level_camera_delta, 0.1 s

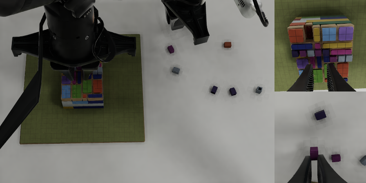R 93 635 416, -1 100 0, 31 1 -95, 6. L -61 609 307, 0 100 -2, 100 0 3, 14. Camera 680, 4 91 41, 100 -4 0

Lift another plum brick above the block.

R500500500500500500495 L501501501500500500499
